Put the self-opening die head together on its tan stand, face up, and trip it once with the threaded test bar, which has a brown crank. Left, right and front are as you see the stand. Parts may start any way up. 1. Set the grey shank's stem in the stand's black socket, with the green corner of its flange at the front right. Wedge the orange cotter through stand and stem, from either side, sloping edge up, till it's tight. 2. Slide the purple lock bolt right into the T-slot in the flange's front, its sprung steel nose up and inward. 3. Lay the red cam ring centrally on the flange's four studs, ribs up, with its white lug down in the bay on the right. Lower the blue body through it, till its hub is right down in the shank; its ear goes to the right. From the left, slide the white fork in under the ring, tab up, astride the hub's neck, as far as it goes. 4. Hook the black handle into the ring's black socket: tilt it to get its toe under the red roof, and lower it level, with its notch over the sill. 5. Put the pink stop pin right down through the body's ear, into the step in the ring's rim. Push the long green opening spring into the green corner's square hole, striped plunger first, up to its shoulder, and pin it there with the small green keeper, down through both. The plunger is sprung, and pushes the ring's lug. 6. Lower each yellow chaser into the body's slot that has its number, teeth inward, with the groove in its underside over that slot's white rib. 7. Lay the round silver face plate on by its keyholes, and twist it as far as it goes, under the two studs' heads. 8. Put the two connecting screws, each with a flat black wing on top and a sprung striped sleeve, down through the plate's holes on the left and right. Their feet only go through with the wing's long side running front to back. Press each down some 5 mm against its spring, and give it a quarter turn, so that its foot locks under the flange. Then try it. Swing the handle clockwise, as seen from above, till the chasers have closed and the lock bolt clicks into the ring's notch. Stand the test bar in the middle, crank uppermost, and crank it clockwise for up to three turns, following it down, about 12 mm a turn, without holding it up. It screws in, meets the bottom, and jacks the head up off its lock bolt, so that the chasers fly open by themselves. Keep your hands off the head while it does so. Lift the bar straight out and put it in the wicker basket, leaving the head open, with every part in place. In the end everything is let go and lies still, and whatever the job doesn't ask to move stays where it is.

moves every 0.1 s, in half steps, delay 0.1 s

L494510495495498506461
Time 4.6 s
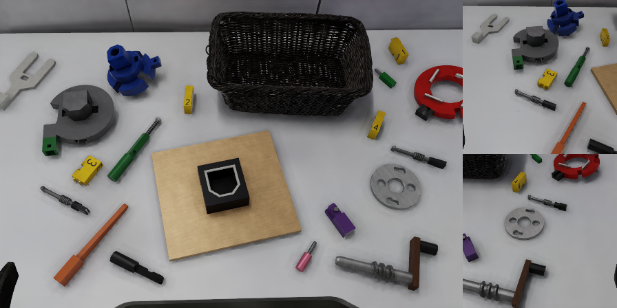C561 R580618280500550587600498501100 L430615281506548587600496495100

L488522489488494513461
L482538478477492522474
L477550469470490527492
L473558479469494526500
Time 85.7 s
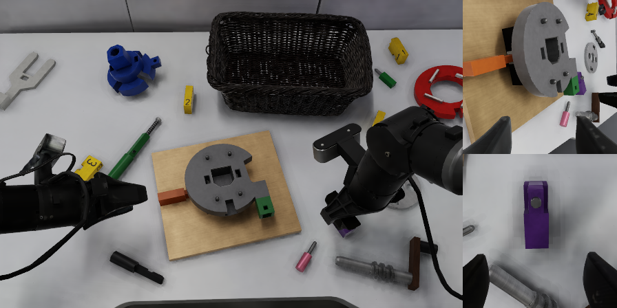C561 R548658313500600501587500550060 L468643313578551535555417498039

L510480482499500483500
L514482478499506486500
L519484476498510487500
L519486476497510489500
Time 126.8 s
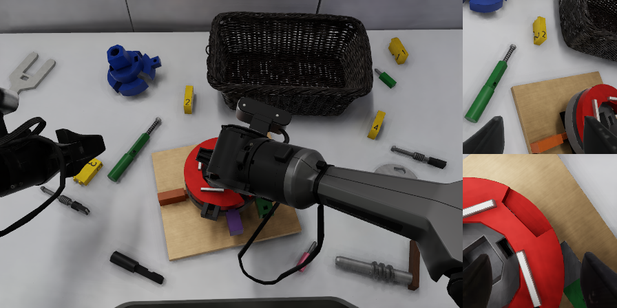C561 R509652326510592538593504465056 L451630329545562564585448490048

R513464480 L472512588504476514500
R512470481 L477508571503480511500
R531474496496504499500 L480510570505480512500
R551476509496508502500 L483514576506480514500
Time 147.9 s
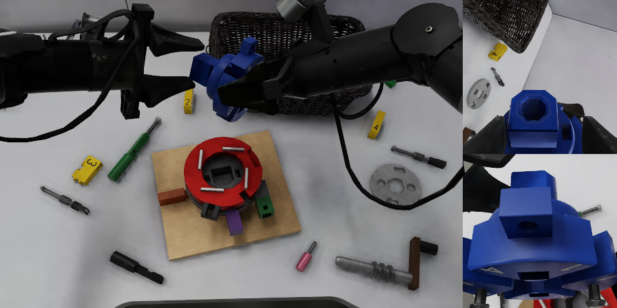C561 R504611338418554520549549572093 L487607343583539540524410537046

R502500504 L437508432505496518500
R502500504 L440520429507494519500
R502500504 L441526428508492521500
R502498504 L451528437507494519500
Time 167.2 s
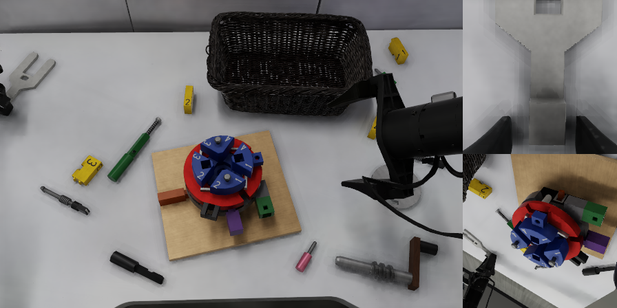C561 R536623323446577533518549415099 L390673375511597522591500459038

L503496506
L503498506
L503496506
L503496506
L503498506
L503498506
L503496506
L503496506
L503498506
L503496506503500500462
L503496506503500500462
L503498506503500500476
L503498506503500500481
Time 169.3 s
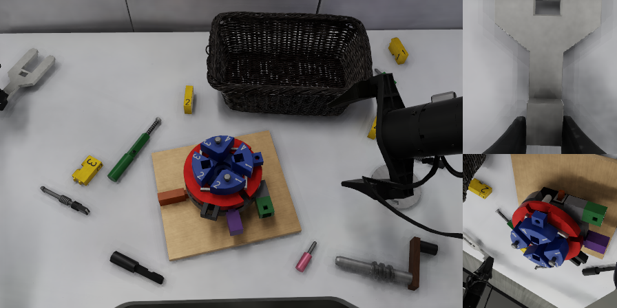C561 R536623323446577533518549415099 L392666373512597522590499456020

L576454464503534497490
L581468458504534496490
L580472456505532494490
L578474455507532495490
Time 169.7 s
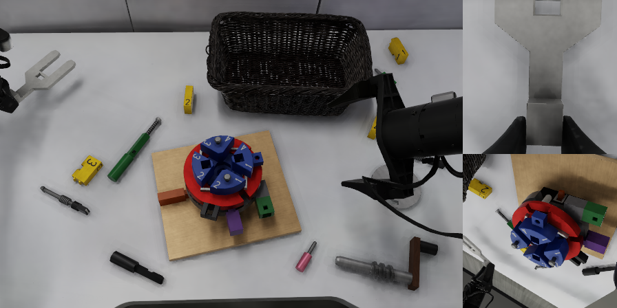C561 R536623323446577533518549415099 L404661365518597519580497440020

L554478473507522495490
L552478469508524497490
L556480462507526495490
L565480449507530495490
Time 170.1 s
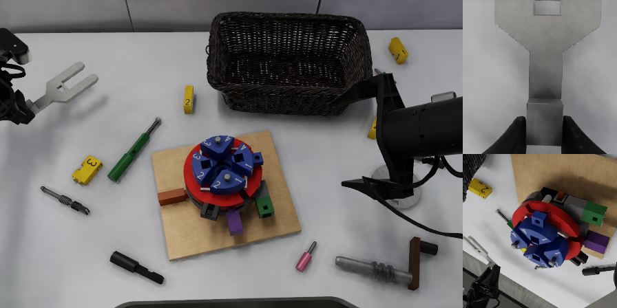C561 R536623323446577533518549415099 L414659357523596517569497427020

L553482462506522497490
L553484459507522495490
L553484451507524495490
L559486440507528495490
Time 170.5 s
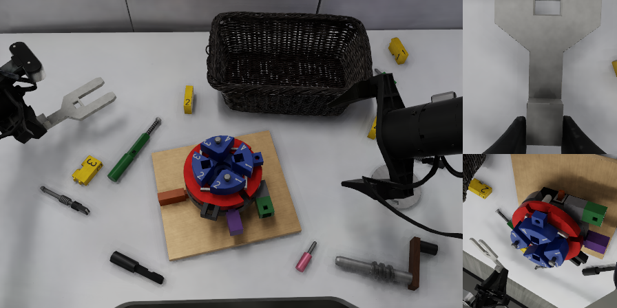C561 R536623323446577533518549415099 L421658350526595515560496420020

L549486455506524497490
L546488452507522495490
L547490445507522495490
L552494434507526495490
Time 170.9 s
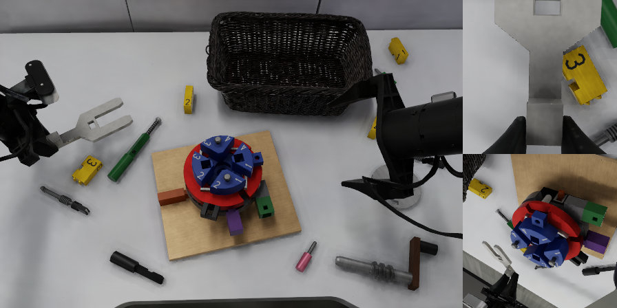C561 R536623323446577533518549415099 L428657340529595513548497413020

L543494450506522497490
L541496448506522497490
L541496440507522495490
L543498434507522495490
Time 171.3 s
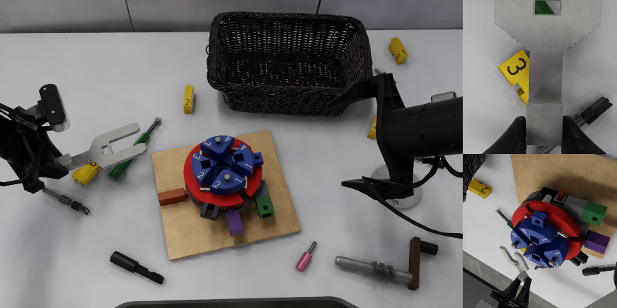C561 R536623323446577533518549415099 L435658328532594510535498406020

L542502438507522495490
L538504448506518497490
L533504457506516497490
L524500473503510497490
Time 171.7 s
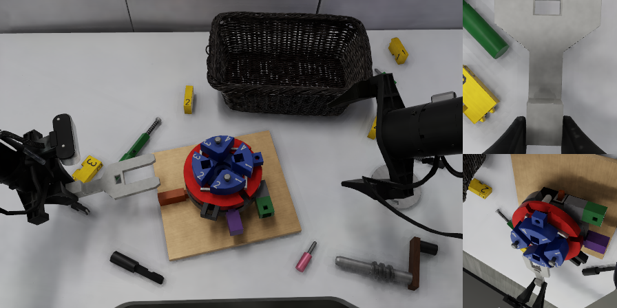C561 R536623323446577533518549415099 L440659320534594508526499403020

L523502486503506497490
L527504494
L527506494
L522502496
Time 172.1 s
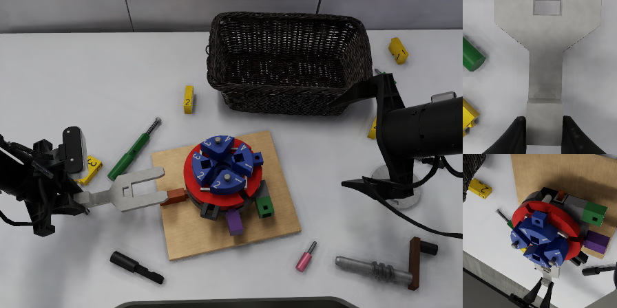C561 R536623323446577533518549415099 L443660318535594508522500402020

L520502499
L520502502
L521504503
L521506503
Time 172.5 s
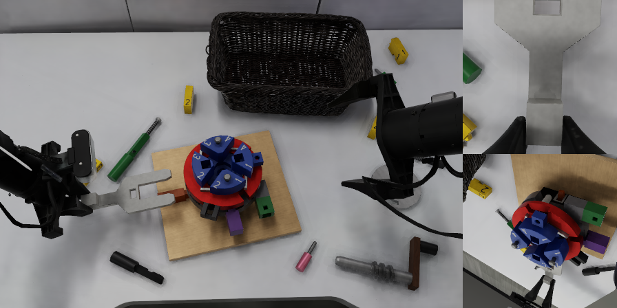C561 R536623323446577533518549415099 L445661318534593509521502402020

L517506502
L511506499
L507504498
L507502498
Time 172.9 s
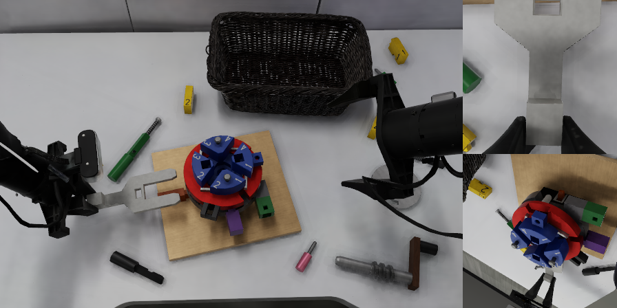C561 R536623323446577533518549415099 L447661319535593509521502402020

L507502498
L507500498
L506500497
L506500497
L507500498
L506500500
L506500500
L506500500
L506500500
L506500500
L504500498
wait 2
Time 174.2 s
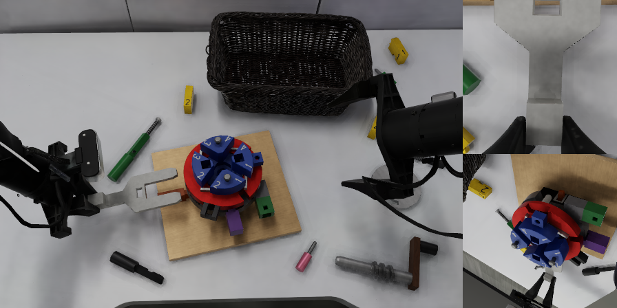C561 R536623323446577533518549415099 L447661319535593509522501403020

hold
L507498498499498499490
L514494496500496497490
L520496499
L521496503
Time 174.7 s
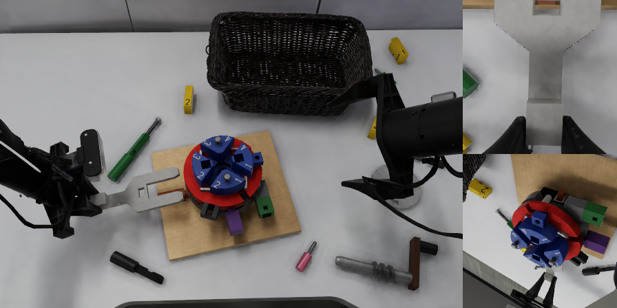C561 R536623323446577533518549415099 L449662318536593508524500403020

L517498505
L509502505
L507506504
L506508503501502501490
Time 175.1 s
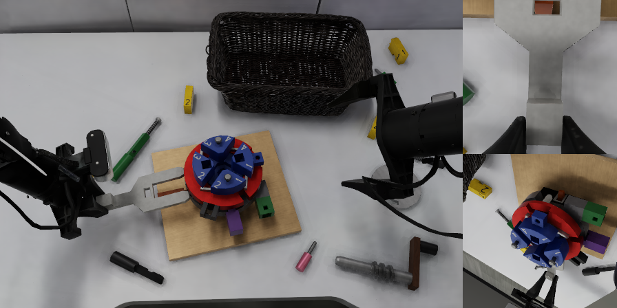C561 R536623323446577533518549415099 L450662318536593509525500403020

L506508500
L503508500
L503508500
L503510500
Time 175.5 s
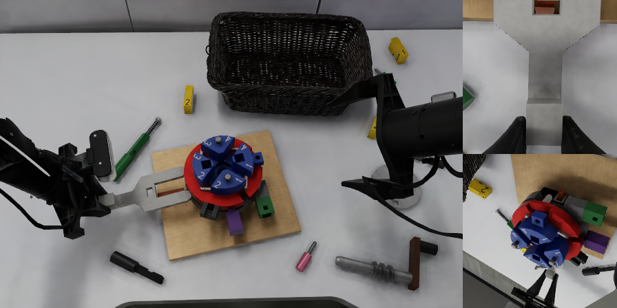C561 R536623323446577533518549415099 L451662318536593509524500403020

L504504498499502499490
L504500498
L503496497
L501494499
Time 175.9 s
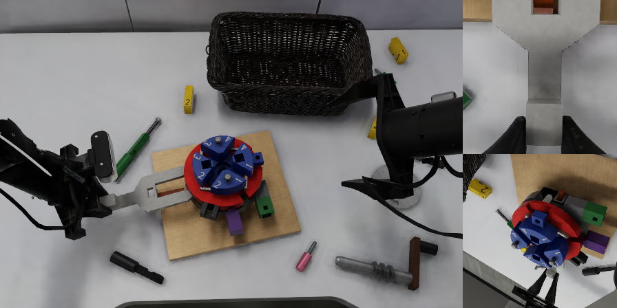C561 R536623323446577533518549415099 L452663318536593509524500403020

L503494500
L503494500
L503494500
L503494500
L501494501
L501494501
L501494501
L501494501
L501494501
L501494501
L500496500
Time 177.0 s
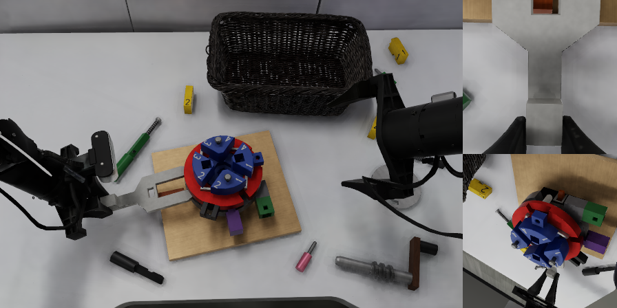C561 R536623323446577533518549415099 L452663318536593509525499403020

hold
hold
L501494501499502504490
L501490501499502507490
L501488501499502507490
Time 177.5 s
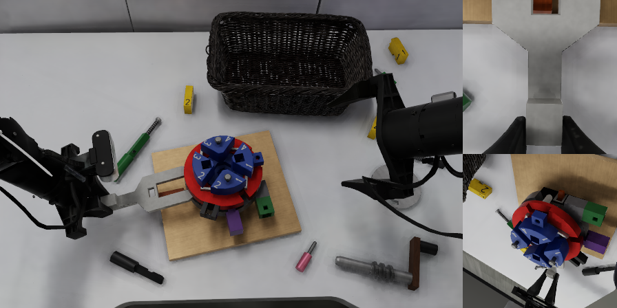C561 R536623323446577533518549415099 L452662318534594508523499403020

L501488501499500507490
L503488503498500509490
L504488504499500510490
L504486504499500510490
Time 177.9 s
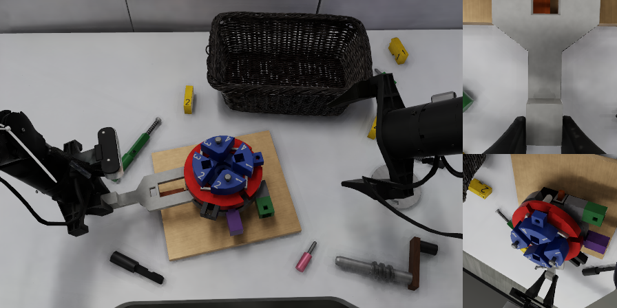C561 R536623323446577533518549415099 L453660318531595506523499403020

L502486504499500510490
L502486504499500510490
L500486506499500510490
L513490509500500506490
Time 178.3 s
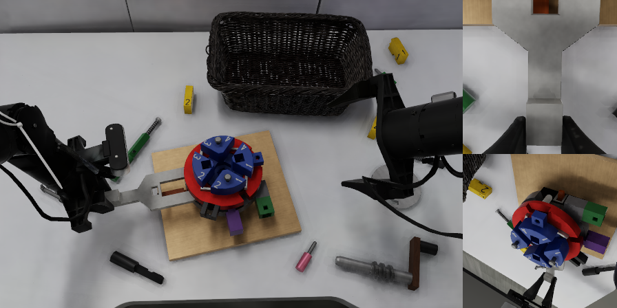C561 R536623323446577533518549415099 L453658318525597505522499402020

L525494511
L535498515
L539500516
L541502518
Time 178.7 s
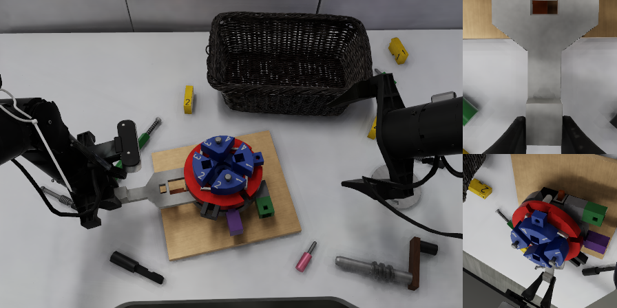C561 R536623323446577533518549415099 L458657320524597504521499402020

L541502518
L541502518
L542502519
L552504520
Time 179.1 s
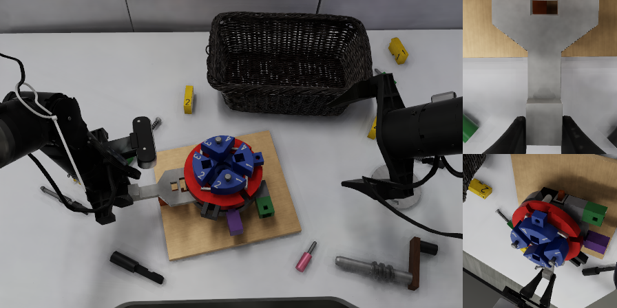C561 R536623323446577533518549415099 L461657320521598503521498402020

L563504522505498494490
L563504522508498491490
L569502525509498490490
L576500526509498487490
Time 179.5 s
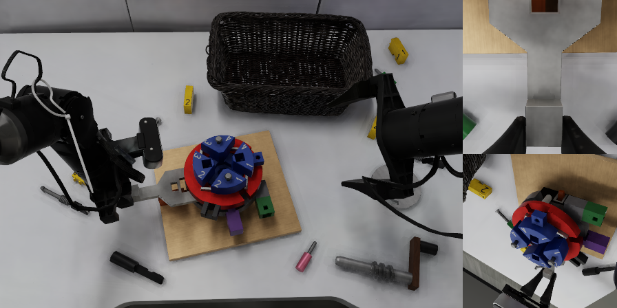C561 R536623323446577533518549415099 L461657320516599500522497402020

L579500529509498484490
L585498528512498481490
L591498531513498480490
L591498531513498480490
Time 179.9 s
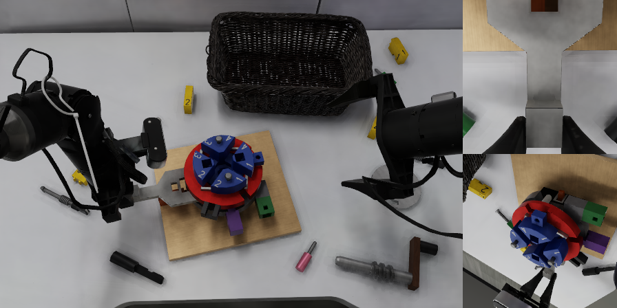C561 R536623323446577533518549415099 L461657320512599498522496402020

L595498532514500478490
L601498534516498477490
L601498534516498474490
L598498535516498474490
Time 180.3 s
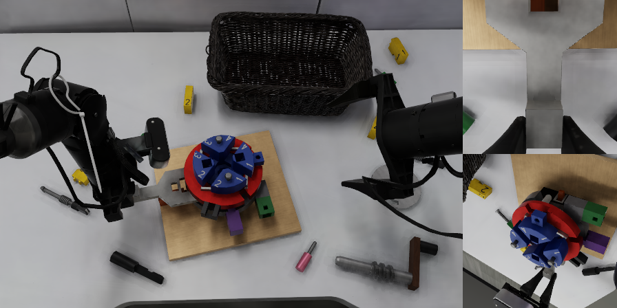C561 R536623323446577533518549415099 L461658320510599497522495403020

L598498535517500472490
L598498535517498472490
L598498535517498472490
L598498535517498472490
L598498535518500471490
L598498535518500471490
L598498535518498471490
L598498535517498472490
L598498535518498471490
L598498535518498471490
L598498535518498471490
L598498535518498471490
L500500500500500500490
hold
L501500499
hold
L502502504504500496490
L499502507507500498490
L496502507507500498490
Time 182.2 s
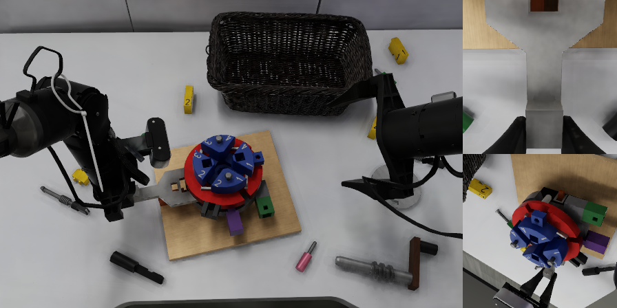C561 R536623323446577533518549415099 L461658320510599497522495403020

L496502507508500500490
L495500509508500500490
L492500509510500501490
L493500510508502500490
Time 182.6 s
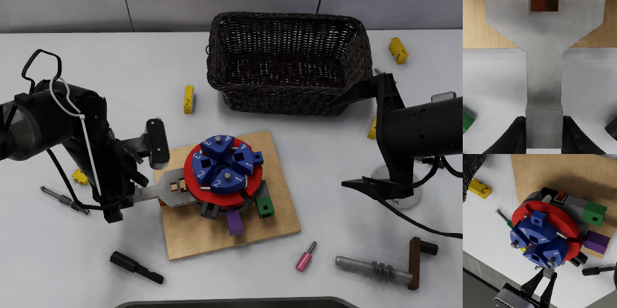C561 R536623323446577533518549415099 L460658320510600499522497402020

L495500509506500500490
L498500509
L498500509
L498500509
L498500509
L496500507
L496500507
L499500507
L500500506
L500500506
L500500506
L500500506
L499502504
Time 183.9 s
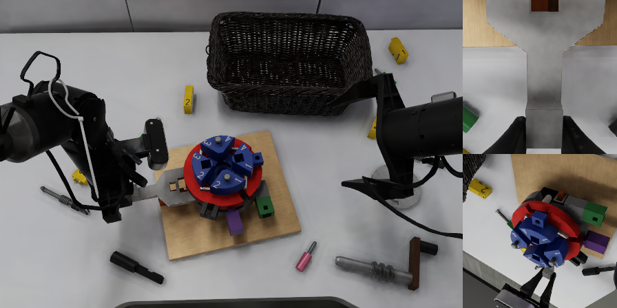C561 R536623323446577533518549415099 L460658320510600501521499402020

hold
hold
hold
hold
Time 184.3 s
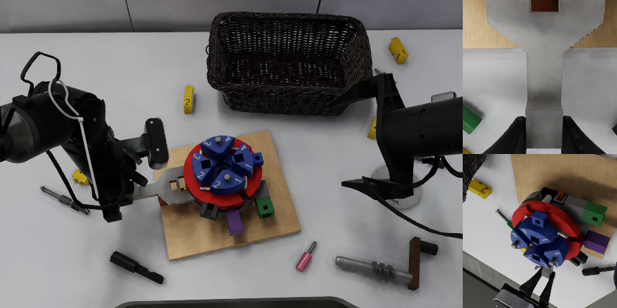C561 R536623323446577533518549415099 L460658321510600502521499402020

L506500500
L510500501
L510500501
L513500504
L517500505
L522500506
L523500504
